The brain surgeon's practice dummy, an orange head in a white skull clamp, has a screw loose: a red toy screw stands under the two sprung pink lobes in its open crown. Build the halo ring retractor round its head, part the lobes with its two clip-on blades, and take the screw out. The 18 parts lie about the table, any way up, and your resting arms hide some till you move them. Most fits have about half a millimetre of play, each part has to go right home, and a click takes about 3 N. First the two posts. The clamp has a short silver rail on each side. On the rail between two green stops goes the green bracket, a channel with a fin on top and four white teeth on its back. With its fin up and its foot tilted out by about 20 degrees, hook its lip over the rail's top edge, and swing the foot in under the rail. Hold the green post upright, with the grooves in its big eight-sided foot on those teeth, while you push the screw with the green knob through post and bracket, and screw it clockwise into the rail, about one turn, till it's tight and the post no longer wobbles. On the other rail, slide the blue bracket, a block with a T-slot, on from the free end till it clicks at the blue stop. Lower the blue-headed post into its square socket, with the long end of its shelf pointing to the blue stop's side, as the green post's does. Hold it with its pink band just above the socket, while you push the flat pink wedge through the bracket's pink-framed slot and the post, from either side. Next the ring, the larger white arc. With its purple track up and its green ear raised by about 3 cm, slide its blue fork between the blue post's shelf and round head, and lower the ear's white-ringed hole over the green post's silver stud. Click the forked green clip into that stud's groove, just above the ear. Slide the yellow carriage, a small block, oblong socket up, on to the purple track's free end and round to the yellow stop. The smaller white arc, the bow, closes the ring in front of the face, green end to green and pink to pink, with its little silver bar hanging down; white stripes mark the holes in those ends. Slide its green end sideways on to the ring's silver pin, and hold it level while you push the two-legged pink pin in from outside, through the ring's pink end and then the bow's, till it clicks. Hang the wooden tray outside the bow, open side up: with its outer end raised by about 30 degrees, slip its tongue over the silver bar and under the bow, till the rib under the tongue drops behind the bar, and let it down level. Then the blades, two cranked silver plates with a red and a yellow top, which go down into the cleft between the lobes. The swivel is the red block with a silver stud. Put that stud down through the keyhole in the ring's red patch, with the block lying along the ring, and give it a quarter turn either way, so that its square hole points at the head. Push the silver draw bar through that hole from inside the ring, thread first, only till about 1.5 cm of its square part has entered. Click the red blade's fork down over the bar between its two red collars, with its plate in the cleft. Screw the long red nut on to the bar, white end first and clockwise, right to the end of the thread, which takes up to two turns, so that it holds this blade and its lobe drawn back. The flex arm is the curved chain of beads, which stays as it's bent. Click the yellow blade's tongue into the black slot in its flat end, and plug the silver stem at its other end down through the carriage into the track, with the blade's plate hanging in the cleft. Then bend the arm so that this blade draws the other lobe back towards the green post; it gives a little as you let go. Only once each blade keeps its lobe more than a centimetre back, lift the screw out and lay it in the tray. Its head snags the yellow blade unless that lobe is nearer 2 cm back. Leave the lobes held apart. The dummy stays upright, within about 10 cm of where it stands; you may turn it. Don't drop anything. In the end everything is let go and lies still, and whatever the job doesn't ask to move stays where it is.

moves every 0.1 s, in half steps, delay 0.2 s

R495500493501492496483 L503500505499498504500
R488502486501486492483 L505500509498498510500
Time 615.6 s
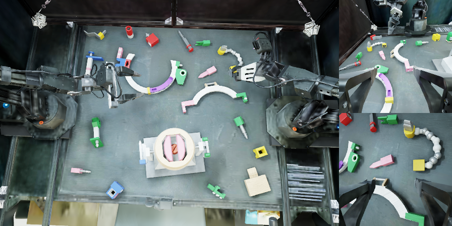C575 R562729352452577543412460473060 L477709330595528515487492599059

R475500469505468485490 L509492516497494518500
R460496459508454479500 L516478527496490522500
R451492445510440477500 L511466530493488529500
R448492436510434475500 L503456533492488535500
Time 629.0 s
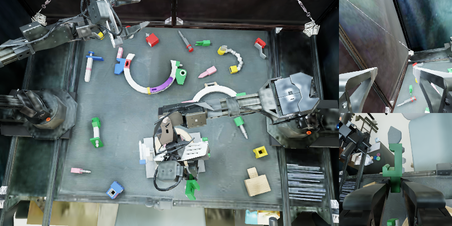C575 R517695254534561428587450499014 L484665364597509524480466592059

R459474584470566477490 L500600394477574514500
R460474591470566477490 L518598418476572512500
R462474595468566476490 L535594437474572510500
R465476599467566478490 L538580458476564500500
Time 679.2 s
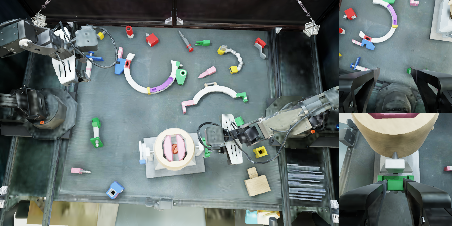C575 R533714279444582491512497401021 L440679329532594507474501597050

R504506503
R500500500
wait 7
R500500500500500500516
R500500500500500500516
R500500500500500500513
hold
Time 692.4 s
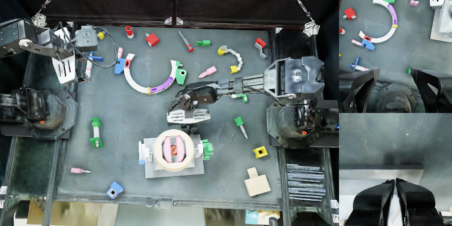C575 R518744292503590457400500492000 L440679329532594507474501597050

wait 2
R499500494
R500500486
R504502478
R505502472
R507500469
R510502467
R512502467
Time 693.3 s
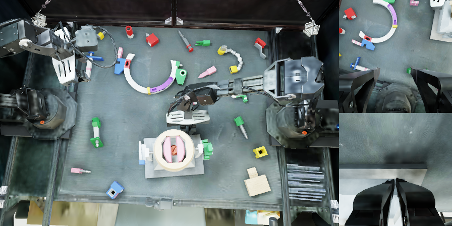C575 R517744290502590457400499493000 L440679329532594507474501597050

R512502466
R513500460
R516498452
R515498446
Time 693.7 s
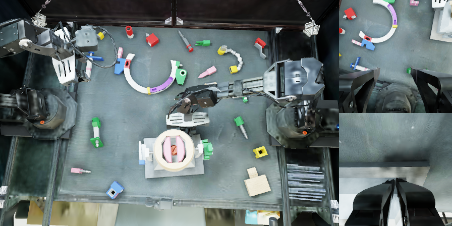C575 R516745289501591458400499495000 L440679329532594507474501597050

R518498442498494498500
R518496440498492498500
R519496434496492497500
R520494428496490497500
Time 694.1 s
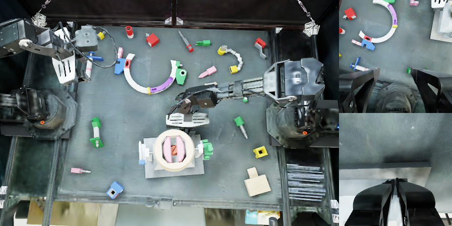C575 R516746289500591458400499497000 L440679329532594507474501597050

R521494426496490497500
R522496429496490497500
R521494435496490497500
R520494441496490497500
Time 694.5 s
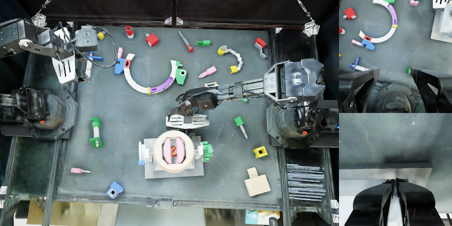C575 R516746288500591459400499498000 L440679329532594507474501597050

R520494445496490497500
R520494445496490497500
R520494445496490497500
R520492445496490497500
R520494445496490497500
R521494439496490497500
R520492432496490497500
R521492426496490497500
R521492422496490497500
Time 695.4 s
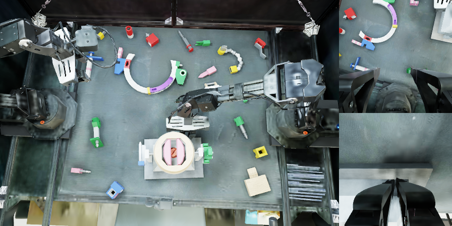C575 R516746287500591459400499498000 L440679329532594507474501597050

R521492422496490497500
R521490424496490499500
R520492432496490499500
R520490432496490499500
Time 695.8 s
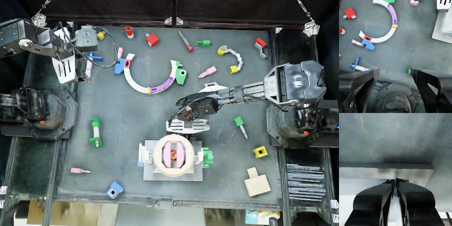C575 R516746283501591459400499498000 L440679329532594507474501597050

R520488430496490499500
R522490433494492497500
R521490437494490497500
R520490441496490499500
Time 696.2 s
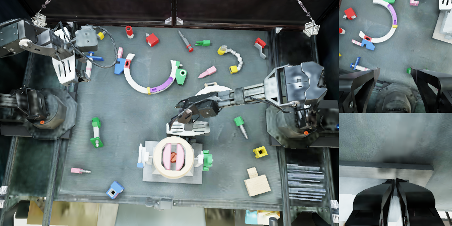C575 R516746282501591459400499497000 L440679329532594507474501597050

R520490443496490499500
R520492443496490497500
R520492443496490497500
R520492445496490499500
R520492443496490499500
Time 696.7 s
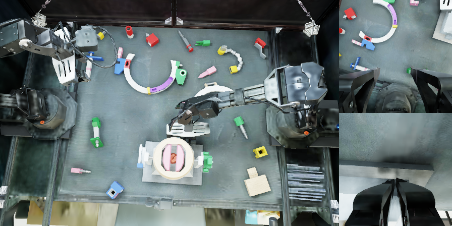C575 R516746281501591459400500498000 L440679329532594507474501597050

R520492443496490499500
R519492450496490499500 L504512489501506504489
R518494456496492499500 L510522479503512509489
R511496471498496500500 L516550452509528516493
R506498489498498500500 L522574431513540520500
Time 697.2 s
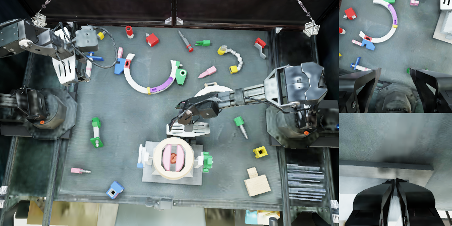C575 R516746281501591459400500498000 L440680328532595508475501597043

R503488509500498500500 L518592408520554524500
R497476528500500500500 L512602396526562525500
R504460547502500500540 L498602394533566522500
R508444562503498505540 L487598396533568518500
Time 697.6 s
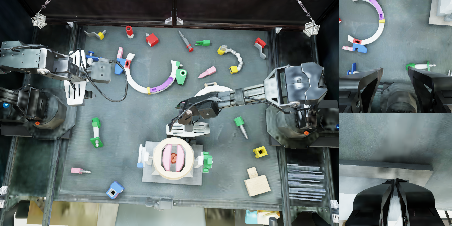C575 R517745281501591459400500497000 L443692316523597509500491600040

R547436567511488508540 L476590405534568512500
R586438569519478509526 L469586409535568508500
R620452567523474508513 L459578418536568504500
R637464564525472506500 L456574424535568500500
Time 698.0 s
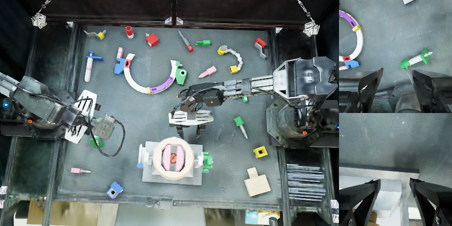C575 R521737292501592462400498493047 L441708297519596520541474588040

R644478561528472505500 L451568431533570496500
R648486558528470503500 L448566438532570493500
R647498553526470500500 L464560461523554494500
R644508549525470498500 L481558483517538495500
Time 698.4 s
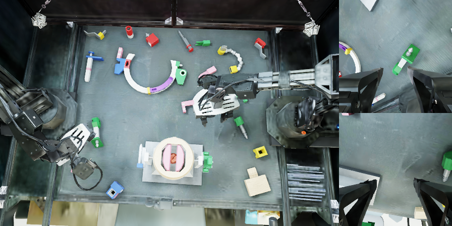C575 R545730304501598478404495473056 L431722282532590529574458552040

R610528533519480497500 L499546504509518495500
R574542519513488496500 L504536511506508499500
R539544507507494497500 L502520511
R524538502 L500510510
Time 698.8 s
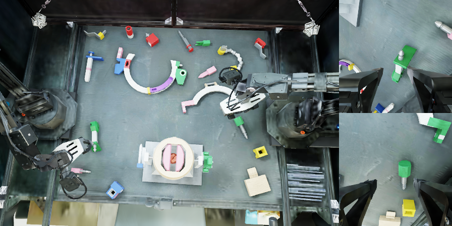C575 R563731310502599489408497460056 L429730279538588528580453537040

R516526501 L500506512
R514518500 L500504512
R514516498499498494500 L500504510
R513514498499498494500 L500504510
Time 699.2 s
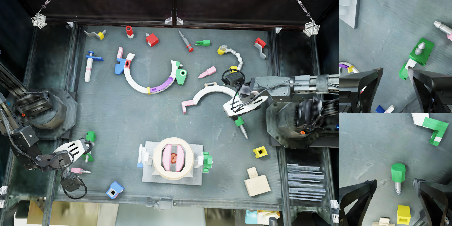C575 R565735311501600491409497459056 L429731279538588528581454536040

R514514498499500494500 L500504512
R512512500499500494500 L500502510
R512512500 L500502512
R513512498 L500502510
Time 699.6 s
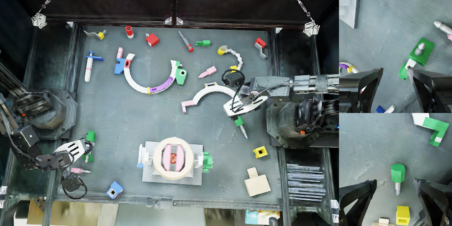C575 R565736311501600491409497458056 L429731279538588528581454536040

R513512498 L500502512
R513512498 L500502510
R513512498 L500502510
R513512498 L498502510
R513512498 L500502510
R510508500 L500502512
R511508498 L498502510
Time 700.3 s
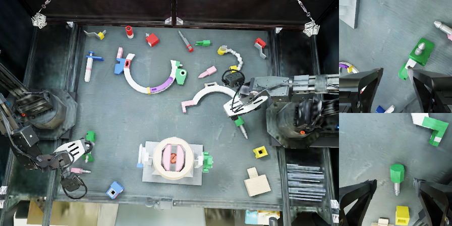C575 R566736311502600491409498458056 L429731279538588528581454536040

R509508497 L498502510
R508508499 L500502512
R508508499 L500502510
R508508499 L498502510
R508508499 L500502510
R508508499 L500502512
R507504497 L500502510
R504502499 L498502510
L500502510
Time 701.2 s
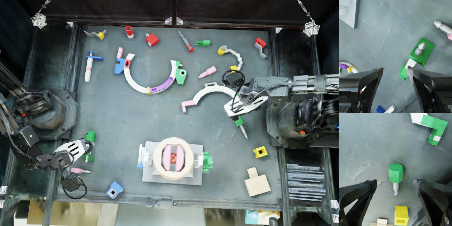C575 R566737311503599490409499458056 L429731279538588528581454536040

L500502512
L492502497502504498500
L485504481502510498500
L473504459502520498500
L464502439502528498500
L465500441500528498500
L470498448498522498500
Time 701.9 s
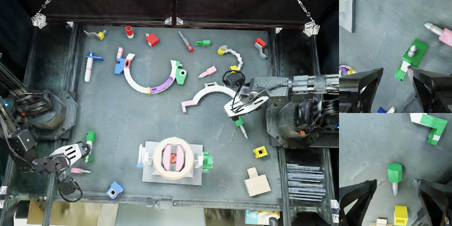C575 R567737311504599490409499458056 L426732274540588526584453527040

L483496471498512498500
L494496485
L501496494
L501496496
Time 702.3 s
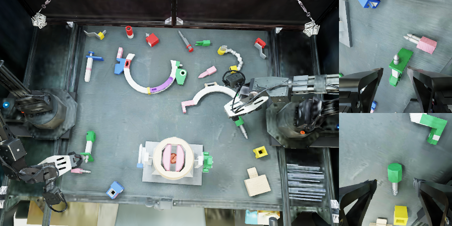C575 R567737310504599490409499458056 L422733268543588522586453519040

L501496496
L501496496
L501496496
L501496496
L501496496
L500496498
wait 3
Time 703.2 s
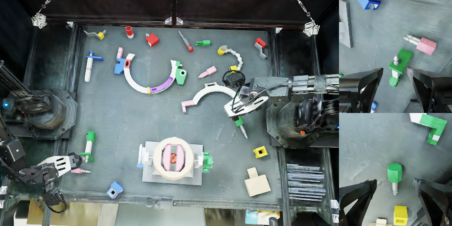C575 R567737311504599490409499458056 L422732267544587521586453519040

L502504500
L506508501
L508514503
L509518508
L508518512
L508520515
L509522518
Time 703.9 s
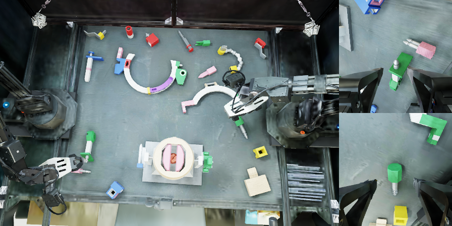C575 R567737311504599490409499458056 L423734266544588519586452519040

L509524518
L509522518
L507522517
L509522518
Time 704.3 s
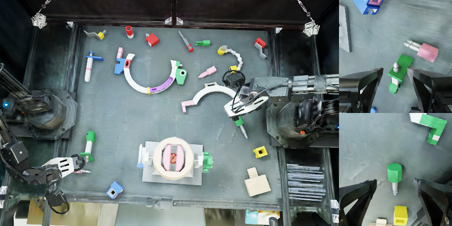C575 R567737311504599490409499458056 L424736266544588519586452519040

L509524520
L507520519
L505518519
L507520519
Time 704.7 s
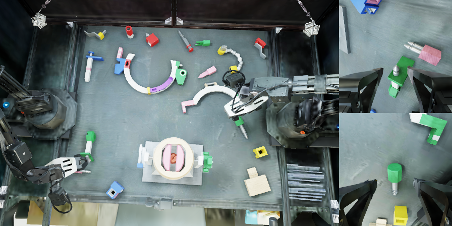C575 R567737311504599490409499458056 L425739266544588519586452519040

L507522519
L507518519
L503514519
L501510518
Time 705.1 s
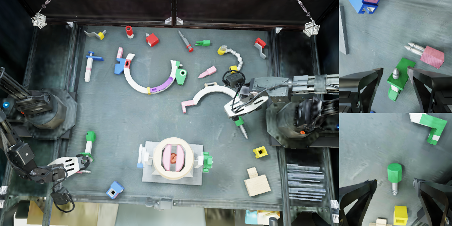C575 R567737311504599490409499458056 L426741267545588519586452519040

L501508516
L501508516
L501508518
L501506516
L499506516
L499506516
L499506516
L499508516
L499508516
L500506512
